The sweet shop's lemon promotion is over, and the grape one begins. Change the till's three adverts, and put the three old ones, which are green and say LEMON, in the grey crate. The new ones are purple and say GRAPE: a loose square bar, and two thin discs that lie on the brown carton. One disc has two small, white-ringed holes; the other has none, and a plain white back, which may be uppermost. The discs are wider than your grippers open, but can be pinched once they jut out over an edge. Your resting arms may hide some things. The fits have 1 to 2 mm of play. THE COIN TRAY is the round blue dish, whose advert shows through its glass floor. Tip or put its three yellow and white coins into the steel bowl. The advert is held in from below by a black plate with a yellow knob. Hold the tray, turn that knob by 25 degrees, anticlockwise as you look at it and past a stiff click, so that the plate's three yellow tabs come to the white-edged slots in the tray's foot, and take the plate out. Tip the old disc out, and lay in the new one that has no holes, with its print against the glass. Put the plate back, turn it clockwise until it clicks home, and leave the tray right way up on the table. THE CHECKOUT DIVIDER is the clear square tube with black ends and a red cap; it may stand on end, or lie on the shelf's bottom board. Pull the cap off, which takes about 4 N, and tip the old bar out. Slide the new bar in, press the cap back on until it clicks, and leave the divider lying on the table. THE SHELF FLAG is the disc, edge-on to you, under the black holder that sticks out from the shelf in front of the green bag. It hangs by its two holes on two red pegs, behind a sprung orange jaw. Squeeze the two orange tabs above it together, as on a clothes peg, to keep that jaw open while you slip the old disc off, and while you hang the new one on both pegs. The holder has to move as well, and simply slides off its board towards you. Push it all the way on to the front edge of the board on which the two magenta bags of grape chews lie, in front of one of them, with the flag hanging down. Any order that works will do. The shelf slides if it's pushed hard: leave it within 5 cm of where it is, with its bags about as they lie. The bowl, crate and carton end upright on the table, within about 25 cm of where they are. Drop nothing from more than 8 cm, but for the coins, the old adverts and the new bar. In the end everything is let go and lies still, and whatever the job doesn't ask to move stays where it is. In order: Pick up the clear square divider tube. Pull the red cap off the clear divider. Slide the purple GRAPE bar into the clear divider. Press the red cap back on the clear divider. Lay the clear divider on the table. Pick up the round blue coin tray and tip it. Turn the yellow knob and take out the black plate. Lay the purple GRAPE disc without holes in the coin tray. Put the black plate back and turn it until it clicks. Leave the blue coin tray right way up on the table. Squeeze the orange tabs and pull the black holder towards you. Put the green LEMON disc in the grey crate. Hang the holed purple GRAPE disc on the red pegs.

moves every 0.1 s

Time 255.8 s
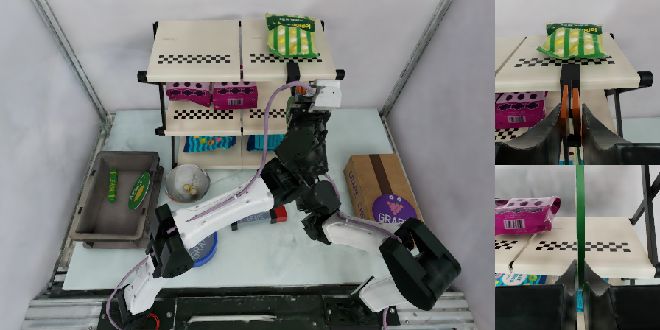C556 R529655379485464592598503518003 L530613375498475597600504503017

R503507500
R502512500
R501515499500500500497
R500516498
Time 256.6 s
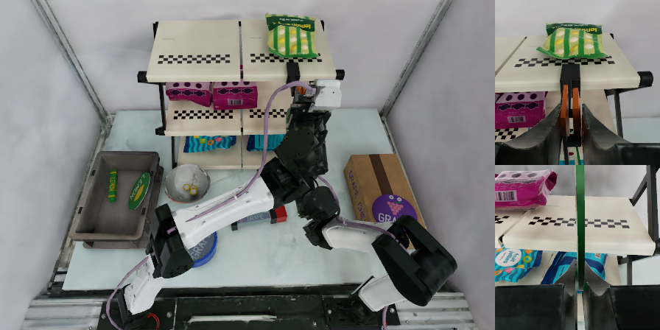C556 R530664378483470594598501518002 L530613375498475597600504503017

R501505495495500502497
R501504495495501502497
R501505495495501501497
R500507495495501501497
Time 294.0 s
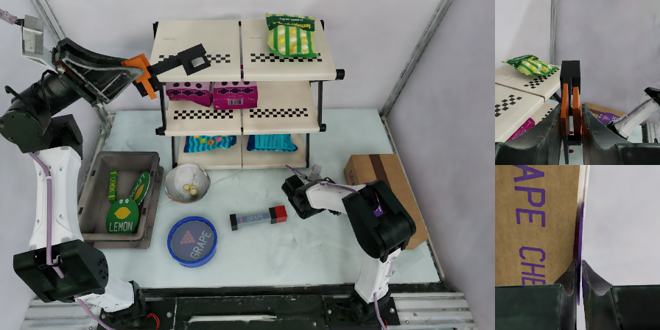C556 R588702358586518548514402512004 L450584358585464537537492407017

R482467498501496514496
R477459497504492520496
R473454497507488524496
R469454499508485524497
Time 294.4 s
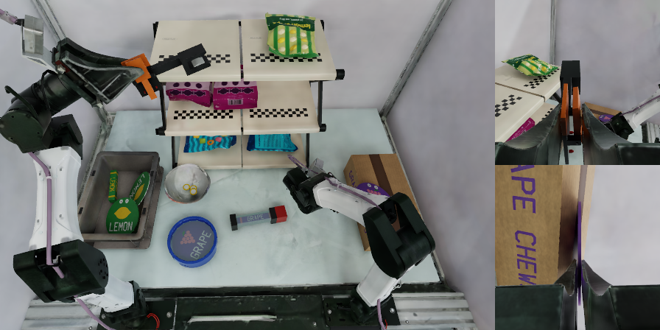C556 R584695356579536550534407513003 L450584358585464537537492407017

R467458502508483522497
R465461504508482520497
R463462507509481520497
R461461509511480521497
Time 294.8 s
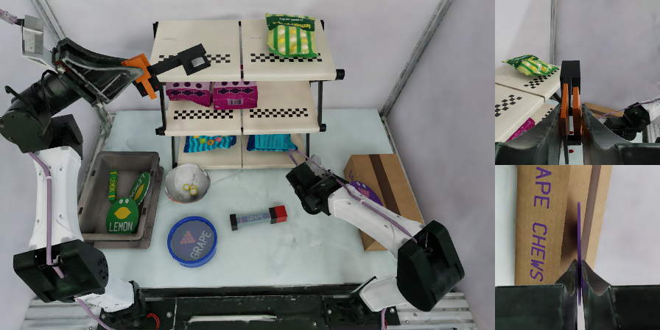C556 R577689354561552560552417519003 L450584358585464537537492407017

R458461510512479521497
R455461512514479522497
R451461513514478522497
R449461514515478523497
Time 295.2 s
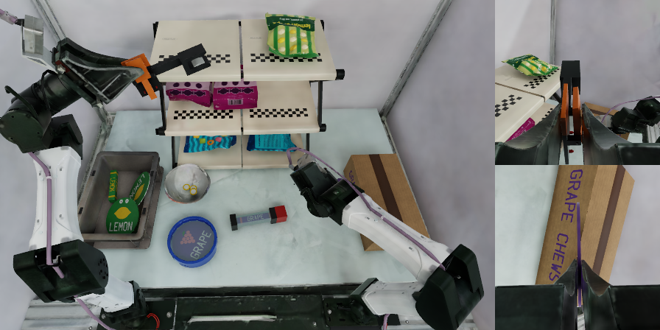C556 R565686354534563570565431530002 L450584358585464537537492407017

R447460514515478523497
R457451512517481517498
R461445512519483515498 L498499495
R462442511520484515498 L496498490501500499490
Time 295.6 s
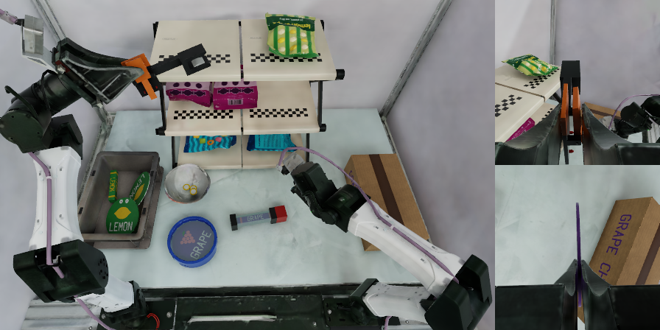C556 R548685353500568573573450547002 L450584358585464537537492407017

R461440512521485515498 L494497486
R461437512521485516498 L493496483502500499490
R475441513521491511498 L495494484
R475440512521492511498 L498494485
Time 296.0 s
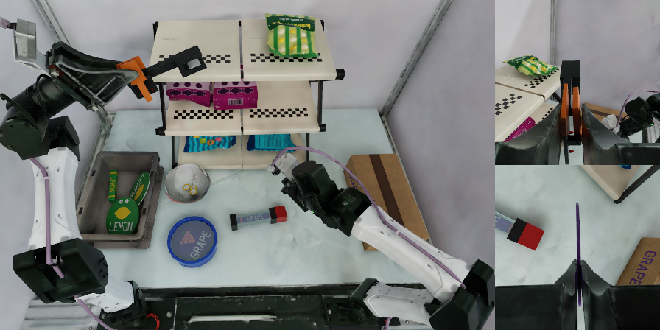C556 R536682353476565572572462558002 L448584356585463537537492407017

R473439511521492513498 L500495488
R479441511520495510497 L500496491
R476438511520494513497 L499496492
R473435511520493515497 L499497493
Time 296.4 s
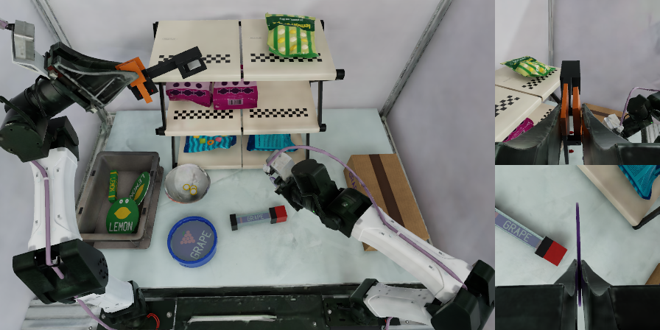C556 R525678351457560568568472568003 L448583355585463536536493407017

R478438511520496513497 L499497494
R473437510519495514497 L500498496
R470436509519494516497
R476439510518497514497 L499501502
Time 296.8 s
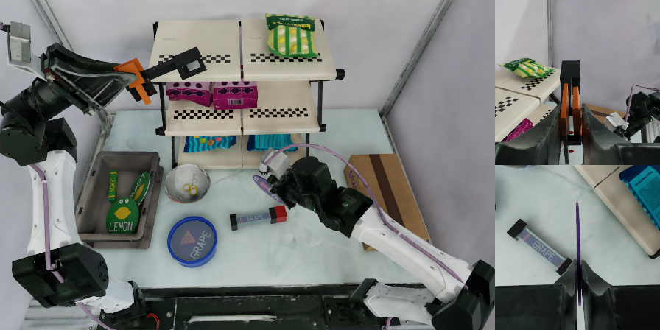C556 R515673349441552562561479576003 L448583353585462536537494407017

R472440510517496517497 L499501503
R469441509515495518497 L499501503
R475444511515497516497 L499501502
R471441510514496518497 L499501502
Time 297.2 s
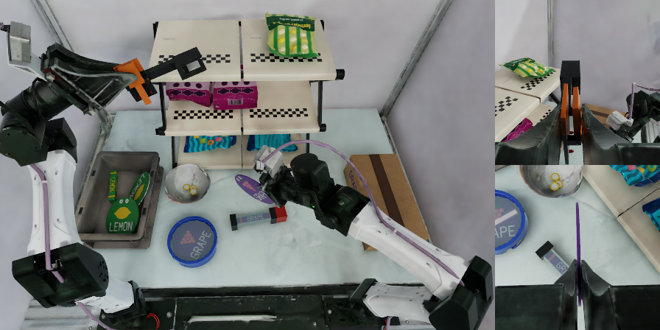C556 R506669347427544552553488584003 L448583353585462536537494407017

R468437508514495520497 L499501502
R475440510514498517497
R473438509513497519497
R471436507512495521497
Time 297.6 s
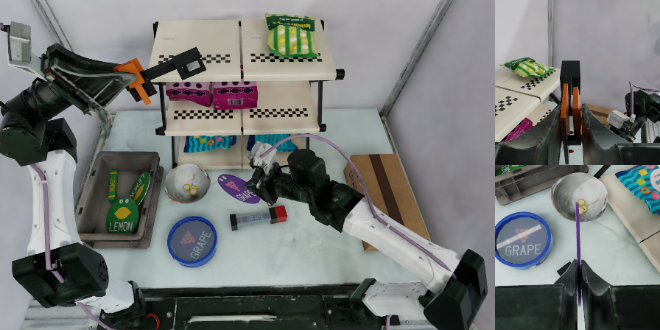C556 R497664345416534541543498590003 L448583353585462536537494407017

R466433507511493524497
R464431508510492526497
R467429509509491527497
R469427511509491528497
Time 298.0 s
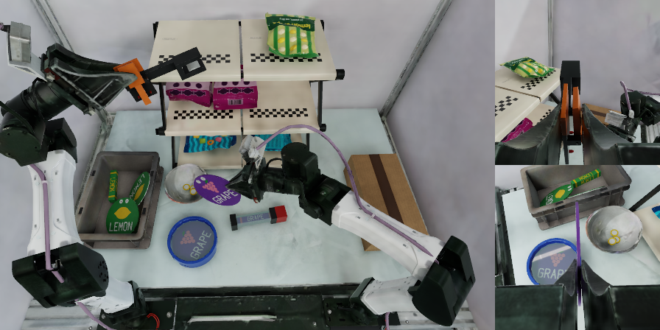C556 R485658342405520523525511596003 L448583353585462536537494407017

R473424514508491528497
R477424517508492529497
R481423521507492529497
R483423522507492530497
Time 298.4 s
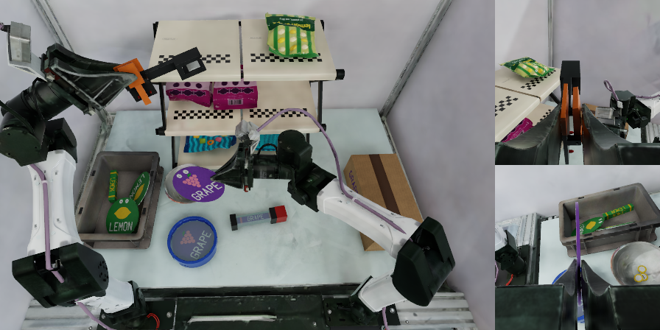C556 R478649344400501504504522598002 L448583353585462536537494407017

R489431519508498524497
R491429520509498525497
R492426521508497527497
R494430522509501524497
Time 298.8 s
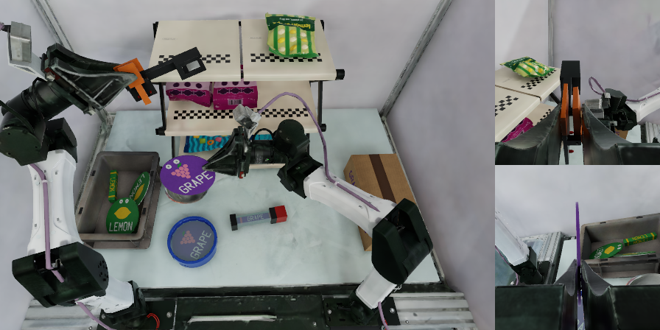C556 R474641347402486488485524596002 L448583353585462536537494407017

R494434521507501526498
R493433514506498527498
R488426510507496531498
R487427507506494533497
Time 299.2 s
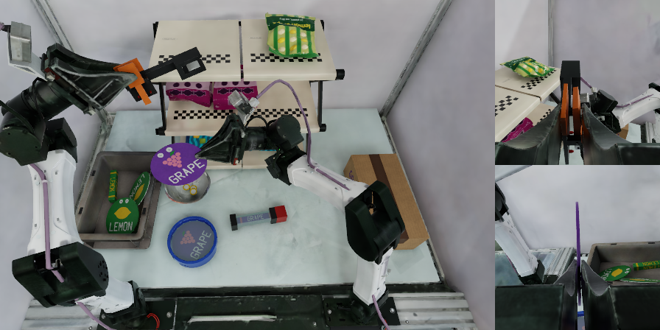C556 R470636351407473476470522593002 L448583353585462536537494407017

R490430504504497530497
R494429502504500527497
R498430501502503524497
R499432502502506522497
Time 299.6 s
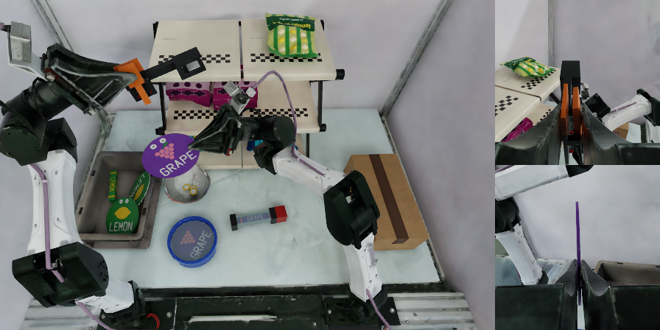C556 R467630352412465467459516590003 L448583353585462536537494407017

R498439504500507520497
R496447507499508518497
R495450509498509516497
R495452509497509516497
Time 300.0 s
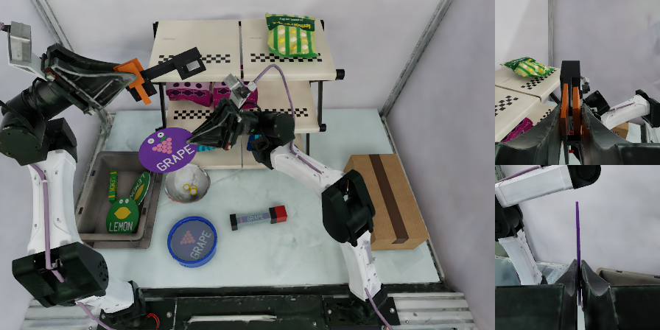C556 R467626353414463465458513590003 L448583353585462536537494407017

R496451509497509516497
R495452510496509515497
R495455510495509515497
R496457509495510515497
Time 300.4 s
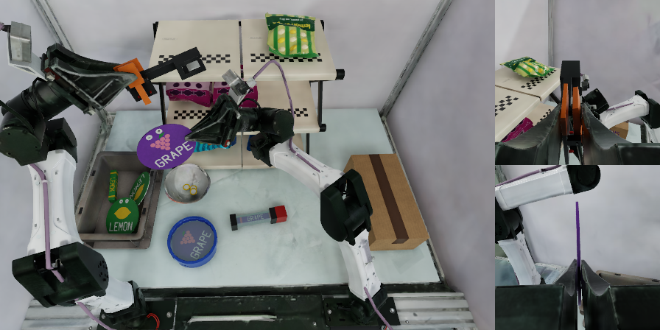C556 R466624353414463464457512590003 L448583353585462536537494407017

R497459508495510515497
R497459507495510515497
R497458507495510515497
R497458507495510515497
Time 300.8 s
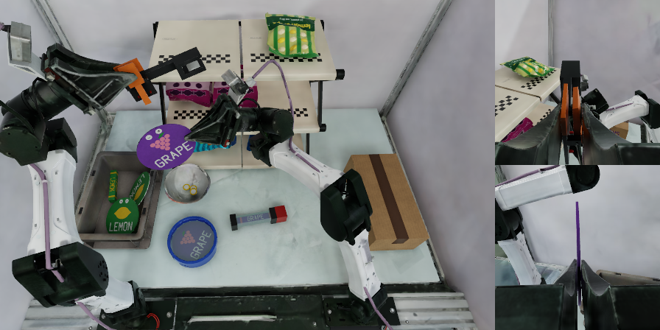C556 R466624353414463464457512589003 L448583353585462536537494407017

R498458507496510515497
R499460508496510515497
R501465510496510514497
R503470512495509513497
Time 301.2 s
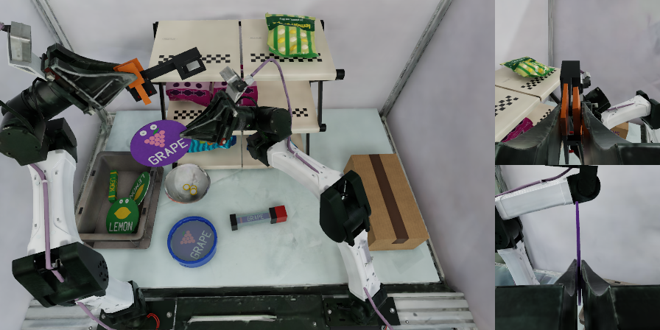C556 R464620353415459466458511590003 L448583353585462536537494407017

R504474511496508511497
R504477509496507509497
R504481507497506508497
R504485505497504506497
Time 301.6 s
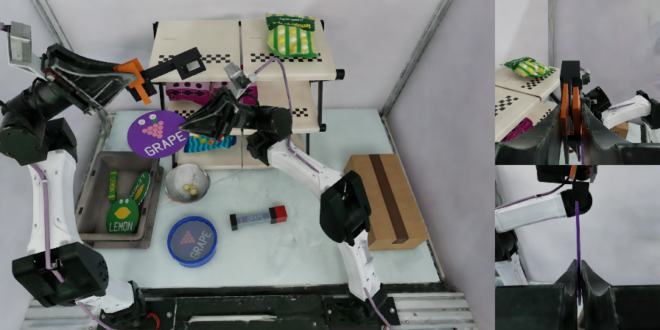C556 R464616355416454471462511592003 L448583353585462536537494407017

R504489503498503504497
R503494501
R502498500
hold
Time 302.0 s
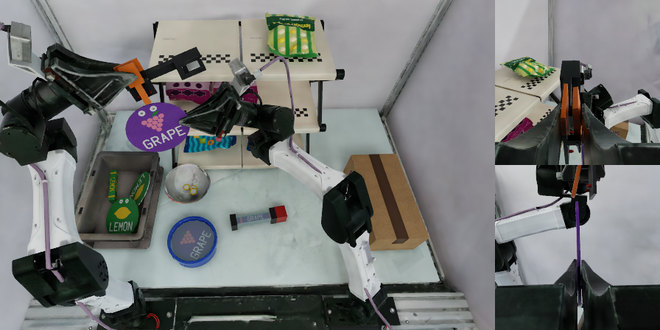C556 R465612355417450473464511593003 L448583353585462536537494407017

R499505501
R499506502
R499506502
R499506502
R499506502
R499506501
R498506501
R500504503
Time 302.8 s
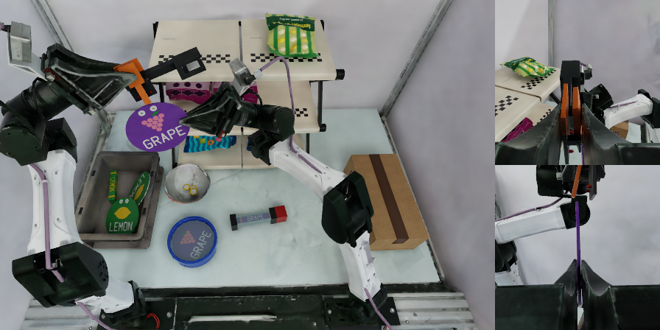C556 R465612355417450474464511593003 L448583353585462536537494407017

R501501504501500498497
R503500506501500497497
R503497506502500496497
R502493506502501497497
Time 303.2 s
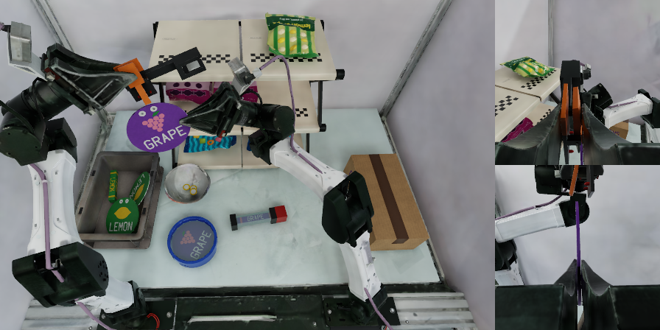C556 R466613356416452474464512593003 L448583353585462536537494407017

R501489505
R498490503
R497490502
R497492503
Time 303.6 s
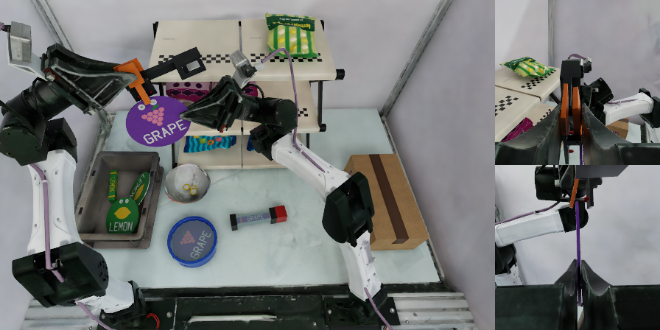C556 R466609356416452474465511593003 L448583353585462536537493407017

R496494504
R495497505
R494498505
R495501505
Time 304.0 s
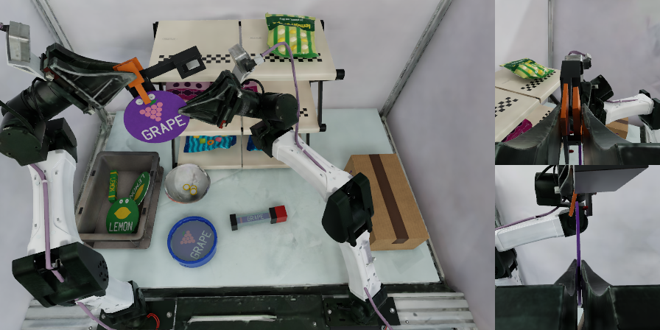C556 R466606357416452475465512593002 L448582353585461536537493407017

R495503505
R496505504
R496506504
R496506504
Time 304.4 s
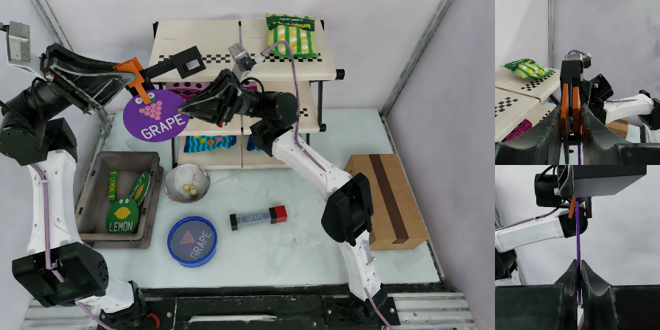C556 R466605357416452475465512593003 L448582353585461536537493407017

R496506504
R496506504
R497506504
R498505503
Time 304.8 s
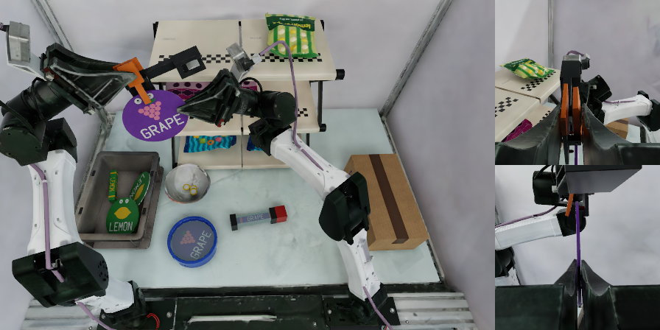C556 R465607357416453474465511593003 L448582353585461536537493407017

R499503501
hold
hold
hold
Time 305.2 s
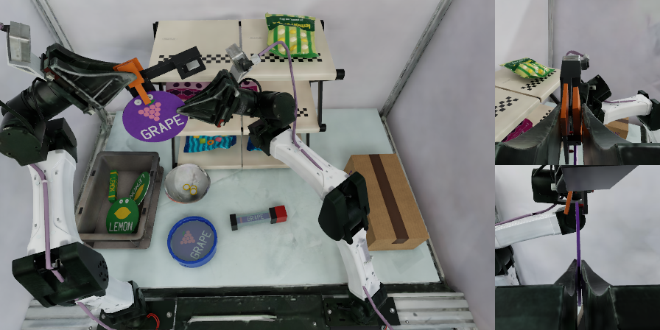C556 R465607358416453473465510593003 L448583353585462536537494407017

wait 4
R501498500
R502496500
R503495500
R504493499
R504493499
R503494499
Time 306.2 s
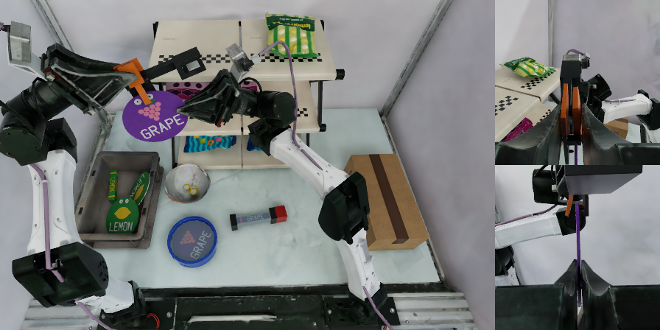C556 R465607357416453473465510593003 L448583353585462536537493407017

R503495499
R503495499
R503495499
R503496499
R503496499
R503496499
R502496499
R502496498
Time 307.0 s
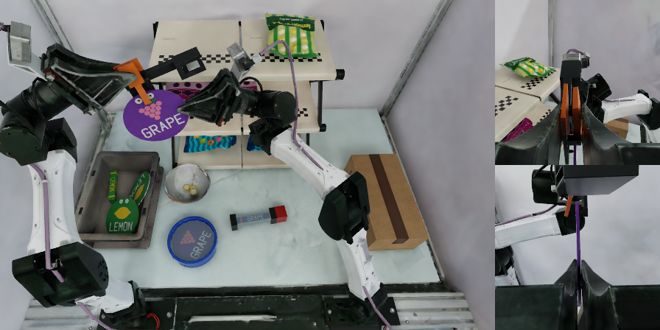C556 R465606358416453474465510593003 L448583353585462536537493407017

R501496498
R501497498
R501497498
R501497498
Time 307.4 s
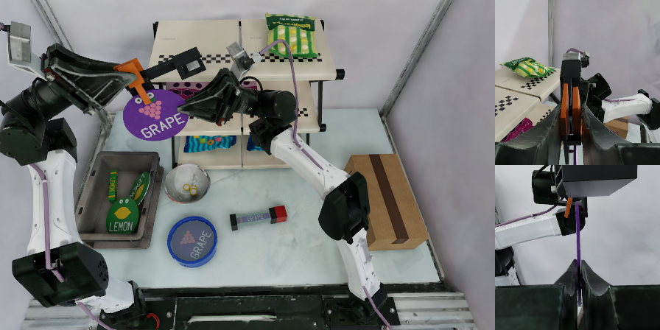C556 R465606358416453474465511593003 L448583353585462536537493407017

R501497498
R501497498
R501497498
R501498498
R501498498
R501498498
R501498498
R502497499
R502497500
R502497501
R501498503
R501499504
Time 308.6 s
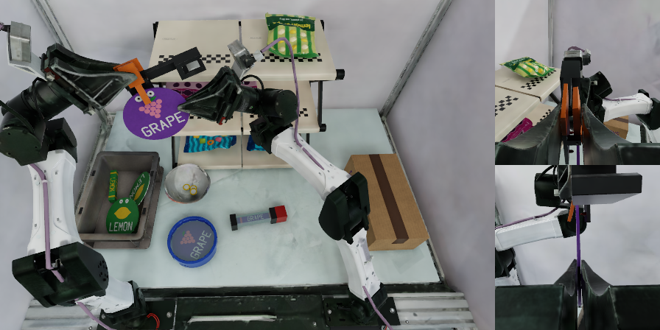C556 R466605357416453473465510593003 L448583353585462536537493407017

R500500506
R497502504
R494504503
R492509502
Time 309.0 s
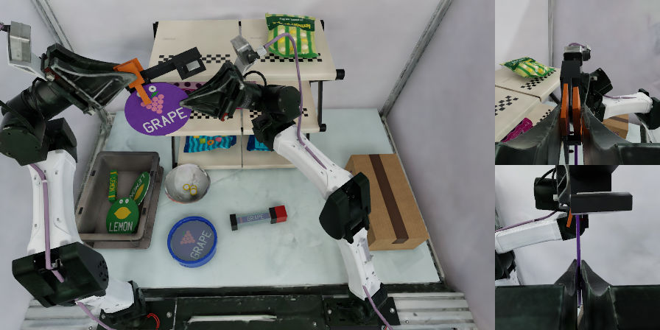C556 R467603358416453474466510593002 L448583353585462536537493407017

R492512504
R494513504
R496514505
R497513506
R499512507
R497509506
R495507504
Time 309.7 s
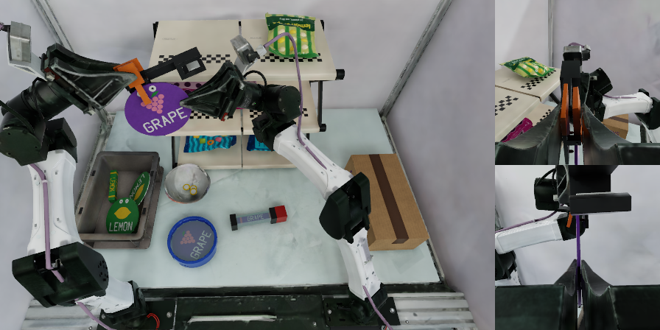C556 R467603358415453474466511593002 L448583353585462536537493407017

R492507503
R490507503
R491511505
R492515507
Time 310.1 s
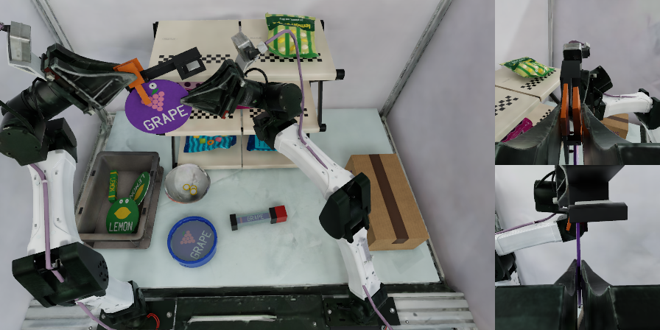C556 R468601359415453475466511593002 L448583353585462536537493407017

R492516507
R492516507
R492515506
R492515506
R492516507
R493515506
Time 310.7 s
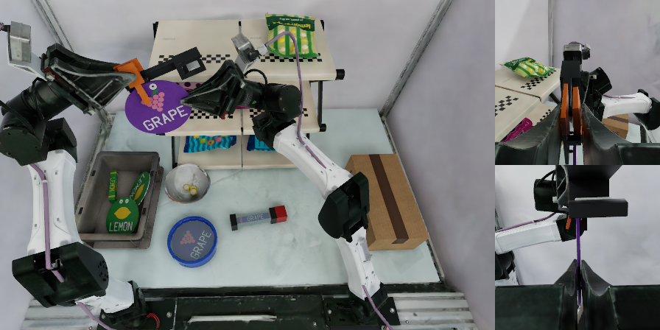C556 R467602359416453473466508594002 L448583353585462536537493407017

R493513506
R494510505
R495508505497500498497
R496506505497501499497
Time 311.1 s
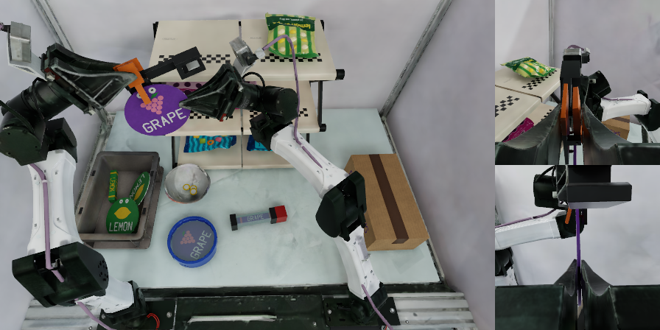C556 R466604359416453472465507593003 L448583353585462536537494407017

R497504505497501499497
R498504505497501499497
R498504505497501499497
R498504504497501499497
R498504504497501499497
R498503504
R499502504
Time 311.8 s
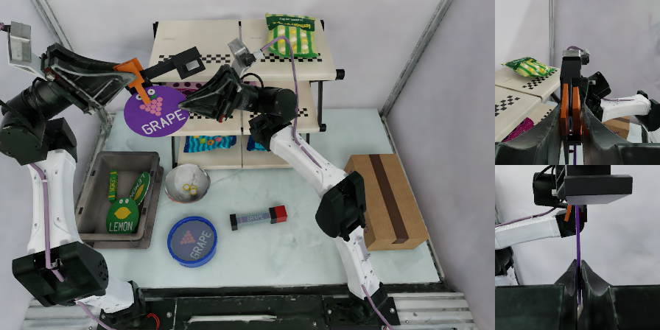C556 R466605359416453472465509593002 L448583354585462537537494407017

R500500504 L501499499
R501500503 L501499498
R501500503 L501499498
R501499503 L501499498
R502496499 L501498498
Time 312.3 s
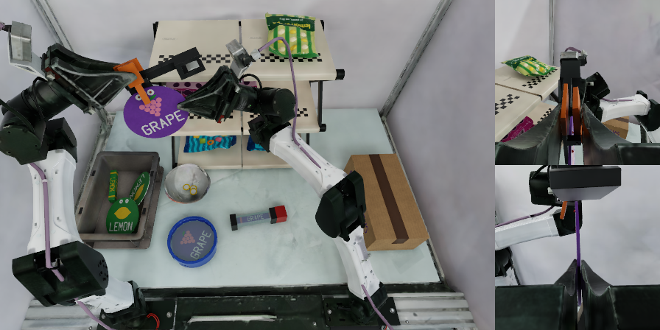C556 R465606360415453474465512593002 L448583354585463537537493407017

R502495497 L502497497
R502495497 L501498497
R502496498501500501514 L501498498
R501498499501500501512 L501497498
R501498499501500501510 L501498498
R502498496 L501498498
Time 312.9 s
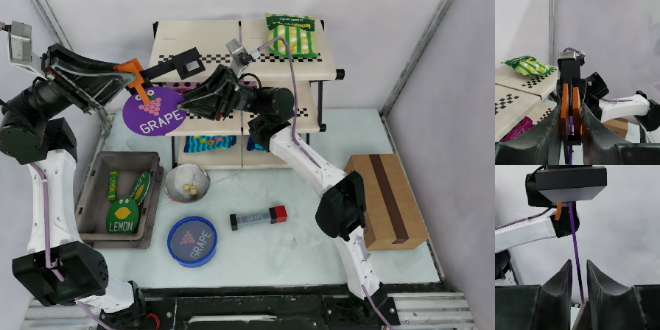C556 R464606361415453476466514593014 L448583354585463537537492407017

R502498495503499500521 L500498498
R502499495503498500522 L500498499
R502498494503498500516
R502498493503498501500
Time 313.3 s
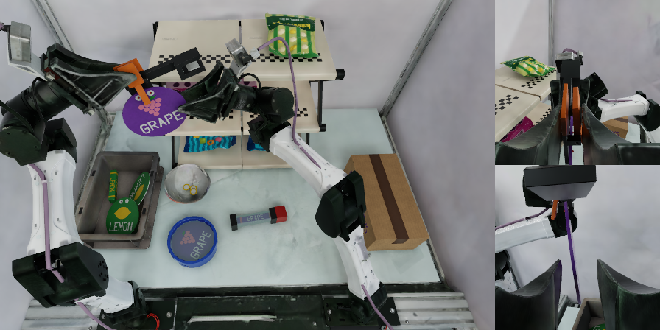C556 R464607362415453477467514593035 L448583353585463537537493407017

R502498493503498501500
R502498494503498501500
R502498495503498500500
R502499495
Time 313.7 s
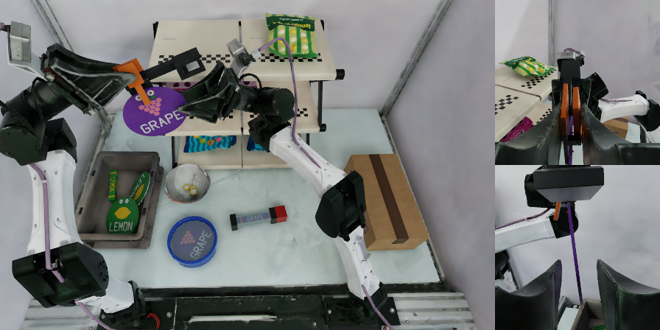C556 R465606361415452476466512593035 L448583353585463537537493407017

R501499496
R508500499
R513500501
R516501504
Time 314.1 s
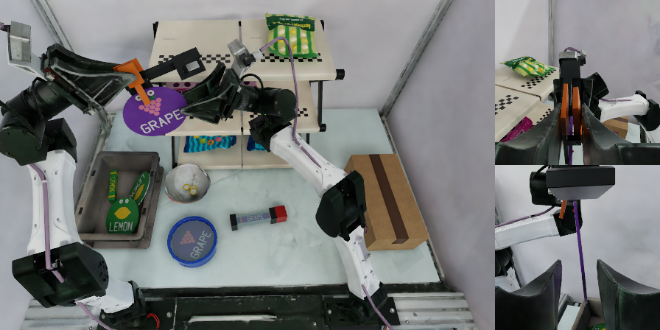C556 R466606360416453473465511593035 L448583353585463537537493407017

R514501505
R512502504
R510502502
R510502501
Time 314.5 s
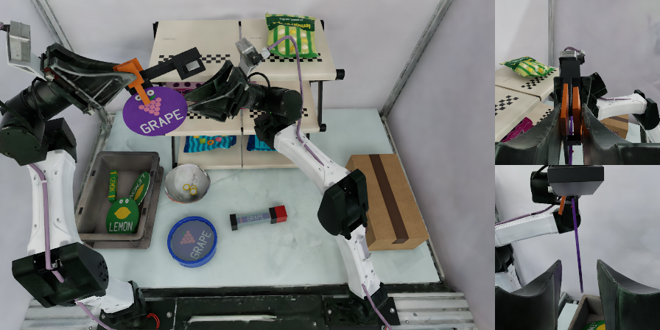C556 R469607362416453473465510593035 L448583353585463537537493407017

R511502502
R512500502
R512498501
R510497499
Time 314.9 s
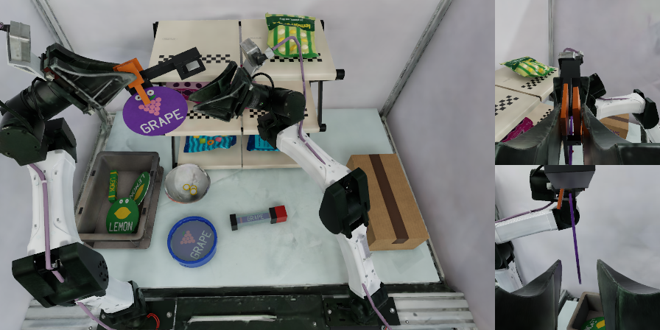C556 R472608364416453474465511593035 L448583353585463537537493407017

R507496498
R505496497
R504495497
R504495497
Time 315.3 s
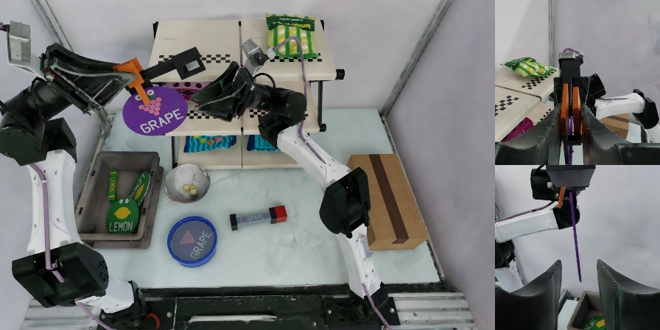C556 R472608364416453473464511593035 L448583353585462537537493407017

R504495498
R504494497
R504492497
R504492496
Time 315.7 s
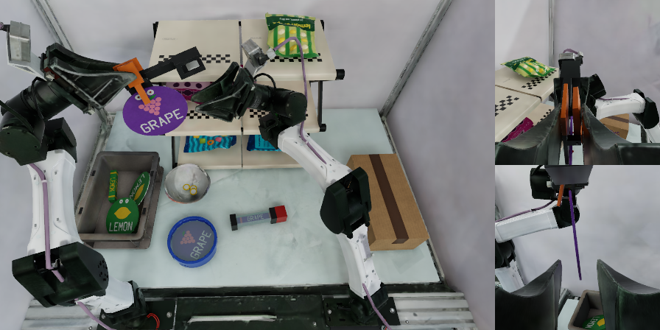C556 R473608364416453474465512593035 L448583353585462537537493407017

R503493497
R501497498
hold
R498504503
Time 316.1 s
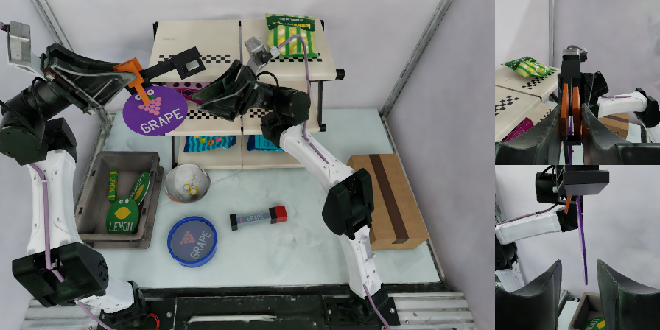C556 R474606362416453473465510593035 L448583353585462537537493407017

R498504503
R498503503
R498503503
R498503502
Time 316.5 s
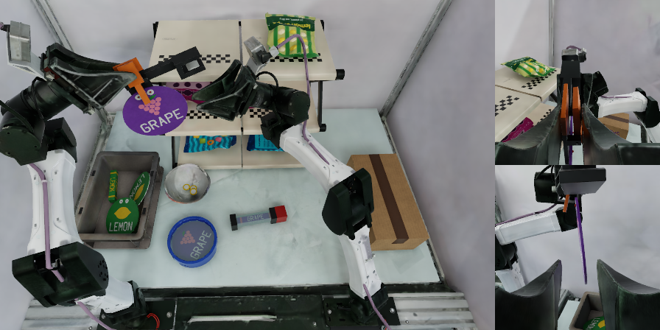C556 R474606363416453474465511593035 L448583353585462537537493407017

R499502502
R499502502
R499502502
R499502501
R512507504500502500524
R524512508500503500524
